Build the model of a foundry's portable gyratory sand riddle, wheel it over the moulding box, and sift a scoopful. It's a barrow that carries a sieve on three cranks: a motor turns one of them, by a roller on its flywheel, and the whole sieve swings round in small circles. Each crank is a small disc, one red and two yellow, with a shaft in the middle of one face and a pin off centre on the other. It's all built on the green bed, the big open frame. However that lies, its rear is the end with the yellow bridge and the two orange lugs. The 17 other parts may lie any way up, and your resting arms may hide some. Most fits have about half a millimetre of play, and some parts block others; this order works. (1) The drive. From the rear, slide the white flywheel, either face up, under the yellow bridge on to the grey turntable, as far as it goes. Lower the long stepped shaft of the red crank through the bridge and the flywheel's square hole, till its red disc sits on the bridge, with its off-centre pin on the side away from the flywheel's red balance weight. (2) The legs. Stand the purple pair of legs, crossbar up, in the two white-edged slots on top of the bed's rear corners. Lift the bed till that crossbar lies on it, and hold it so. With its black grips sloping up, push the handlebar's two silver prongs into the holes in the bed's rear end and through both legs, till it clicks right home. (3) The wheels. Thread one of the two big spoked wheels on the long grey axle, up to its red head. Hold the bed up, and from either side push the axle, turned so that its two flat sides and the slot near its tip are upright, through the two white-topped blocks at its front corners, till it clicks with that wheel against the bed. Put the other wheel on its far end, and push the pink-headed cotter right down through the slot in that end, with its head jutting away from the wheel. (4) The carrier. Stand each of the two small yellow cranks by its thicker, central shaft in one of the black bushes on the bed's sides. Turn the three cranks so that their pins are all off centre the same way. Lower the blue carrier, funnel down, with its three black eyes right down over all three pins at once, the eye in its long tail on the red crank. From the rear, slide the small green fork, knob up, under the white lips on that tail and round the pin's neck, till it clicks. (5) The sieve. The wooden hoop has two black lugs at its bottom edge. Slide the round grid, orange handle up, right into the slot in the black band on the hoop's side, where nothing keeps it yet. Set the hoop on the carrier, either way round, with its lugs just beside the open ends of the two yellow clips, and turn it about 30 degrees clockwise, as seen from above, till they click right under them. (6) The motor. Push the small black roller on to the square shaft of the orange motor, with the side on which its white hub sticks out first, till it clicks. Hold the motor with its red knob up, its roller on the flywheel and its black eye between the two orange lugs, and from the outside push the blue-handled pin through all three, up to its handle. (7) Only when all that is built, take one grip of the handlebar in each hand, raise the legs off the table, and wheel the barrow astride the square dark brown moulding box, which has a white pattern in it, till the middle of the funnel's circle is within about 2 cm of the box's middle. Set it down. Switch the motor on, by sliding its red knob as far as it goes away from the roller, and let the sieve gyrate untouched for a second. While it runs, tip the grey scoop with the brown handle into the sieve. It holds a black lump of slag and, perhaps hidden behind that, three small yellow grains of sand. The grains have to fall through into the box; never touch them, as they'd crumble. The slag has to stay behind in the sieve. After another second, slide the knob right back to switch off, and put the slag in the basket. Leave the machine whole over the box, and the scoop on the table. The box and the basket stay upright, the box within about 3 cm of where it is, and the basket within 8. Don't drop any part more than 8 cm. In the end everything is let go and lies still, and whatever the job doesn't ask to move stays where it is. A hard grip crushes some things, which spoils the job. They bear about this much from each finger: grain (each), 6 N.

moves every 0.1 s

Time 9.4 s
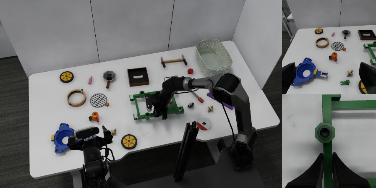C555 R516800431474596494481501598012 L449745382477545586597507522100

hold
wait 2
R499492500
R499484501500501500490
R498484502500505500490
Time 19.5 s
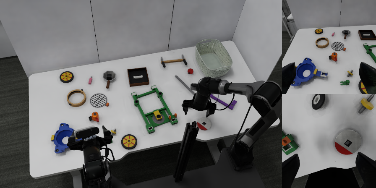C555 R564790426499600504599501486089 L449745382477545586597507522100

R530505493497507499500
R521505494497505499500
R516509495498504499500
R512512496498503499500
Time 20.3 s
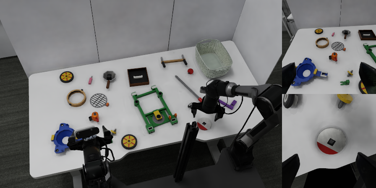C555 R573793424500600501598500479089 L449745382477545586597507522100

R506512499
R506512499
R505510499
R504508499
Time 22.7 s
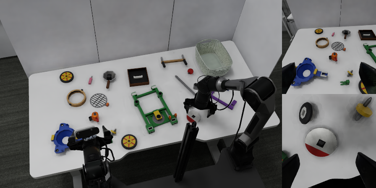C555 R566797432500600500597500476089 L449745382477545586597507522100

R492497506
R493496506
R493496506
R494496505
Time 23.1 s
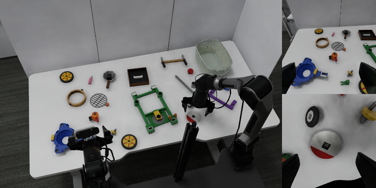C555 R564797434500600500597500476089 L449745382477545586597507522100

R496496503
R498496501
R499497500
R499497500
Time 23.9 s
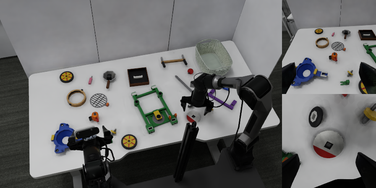C555 R562796434500600500597500476089 L449745382477545586597507522100

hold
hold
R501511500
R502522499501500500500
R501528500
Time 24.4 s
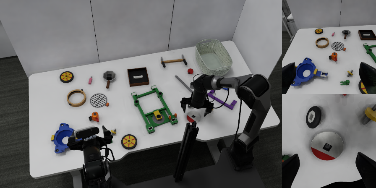C555 R563799434501600499597498476089 L449745382477545586597507522100

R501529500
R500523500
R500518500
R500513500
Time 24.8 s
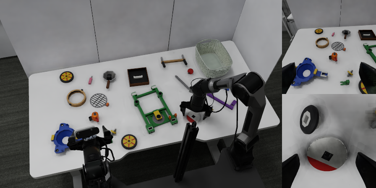C555 R563807434501600500597499476089 L449745382477545586597507522100

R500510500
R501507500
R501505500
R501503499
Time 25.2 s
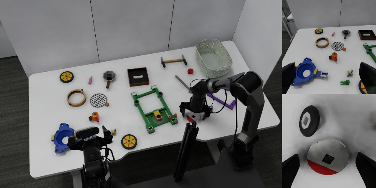C555 R563808434501600500597499477089 L449745382477545586597507522100

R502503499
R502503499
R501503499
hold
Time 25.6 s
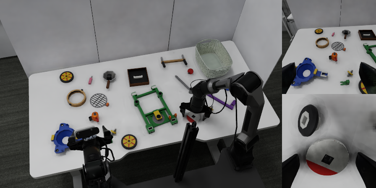C555 R563809434501600500597499477089 L449745382477545586597507522100

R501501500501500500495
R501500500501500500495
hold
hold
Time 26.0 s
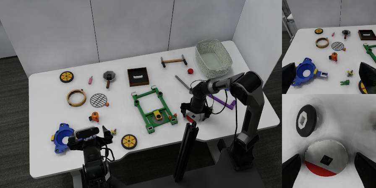C555 R563809434501600501597499476085 L449745382477545586597507522100

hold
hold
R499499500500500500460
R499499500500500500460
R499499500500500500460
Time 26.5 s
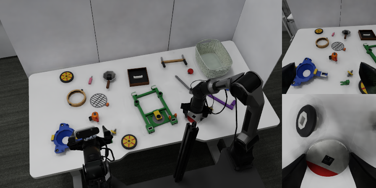C555 R563809434501600501597499476066 L449745382477545586597507522100

R499500500500500500460
R500500500500500500460
R500499500500500500460
R500491500
R500482500
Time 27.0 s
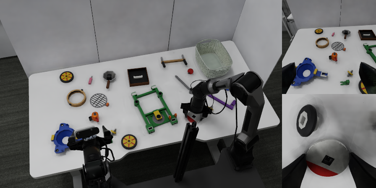C555 R563809434501600501597499476066 L449745382477545586597507522100

R499475501
R499471501
R498479501
R499487500
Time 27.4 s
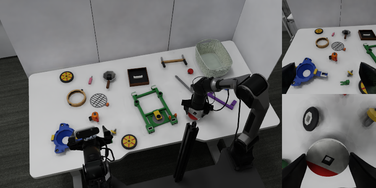C555 R564802434501600501597499476066 L449745382477545586597507522100

R498494500
R498495501
R498495501
R498495501
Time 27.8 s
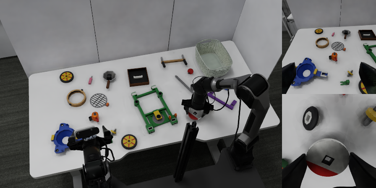C555 R564801434502600501597499476066 L449745382477545586597507522100

R498496501
R498498501
hold
hold
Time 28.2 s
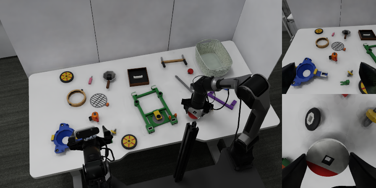C555 R563801434501600501597499477066 L449745382477545586597507522100

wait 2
R497490498500498500490
R494480497500496500490
R483480493500489500490
R474486490500483500490
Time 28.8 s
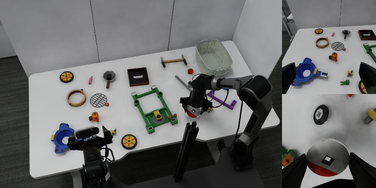C555 R560795433501600502599499484066 L449745382477545586597507522100

R467494487500478500490
R465499485499477500490
R464503485499476499490
R465505484499476498490
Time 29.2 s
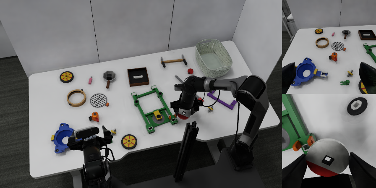C555 R547793429499600502599501511066 L449745382477545586597507522100

R465505484499475498490
R465505485499475498490
R465505485499475498490
R466506486500476498490
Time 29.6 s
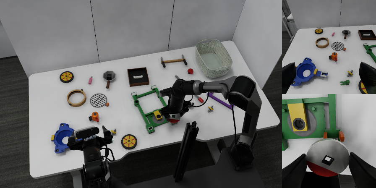C555 R535793424499600502592500538066 L449745382477545586597507522100

R477506490500484498490
R481508491499486498490
R482509492499487498490
R482510492500487499490
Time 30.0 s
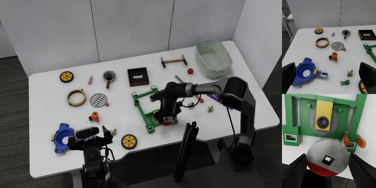C555 R527795421499600501584500554066 L449745382477545586597507522100

R487508494500490499490
R493511496500494499490
R496513499500497499490
R497515499
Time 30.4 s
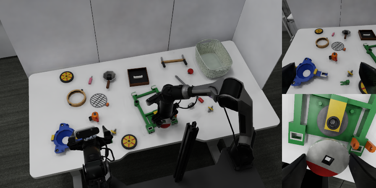C555 R525797419500600501581499559066 L449745382477545586597507522100

R497515500500498499490
R496514500
R496514500
R496514500500498501490
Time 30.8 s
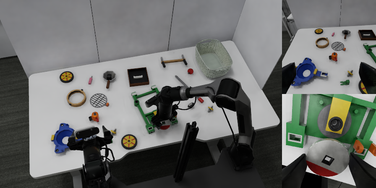C555 R525799419501600500580499560066 L449745382477545586597507522100

R497512500
R498510500
R500508500
R501508499
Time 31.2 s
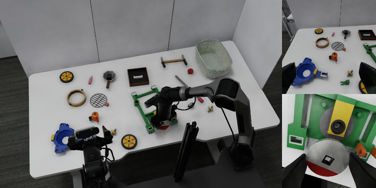C555 R524800420500600501579500561066 L449745382477545586597507522100

R501508499
R501507499
R501506499
R501504500
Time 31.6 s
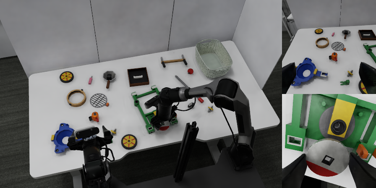C555 R524802419500600500579499561066 L449745382477545586597507522100

R500502500
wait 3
R499504499
R499509499
R498511499501501501490
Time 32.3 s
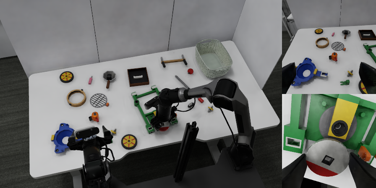C555 R524804419500600500579500562066 L449745382477545586597507522100

R498512498
R498509499
R498506500
R499503501
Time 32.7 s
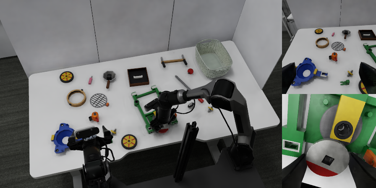C555 R523807419500600501579500561066 L449745382477545586597507522100

hold
R499500503
R498500506
R497500508
R496500509
R496499512
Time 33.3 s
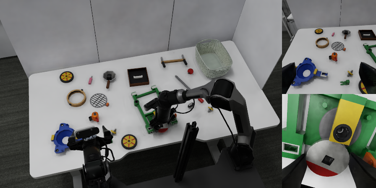C555 R523807420499600501579500561066 L449745382477545586597507522100

R495499513
R495499514
R495499514
R497500510
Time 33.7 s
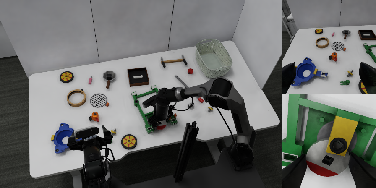C555 R521807424498600501579501561066 L449745382477545586597507522100

R497499509
R497499509
R497499510
R497499511
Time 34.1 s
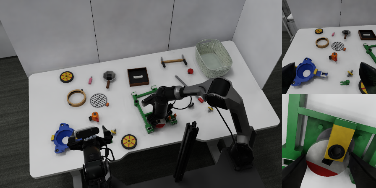C555 R520807426498600501579500561066 L449745382477545586597507522100

R497499511
R497499510
R498500507
R499500504
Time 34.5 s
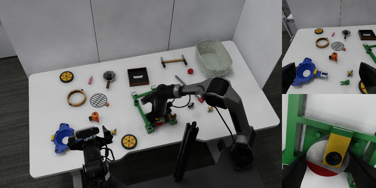C555 R519807428499600501579500561066 L449745382477545586597507522100

R500500503
R500500503
R500500502
hold
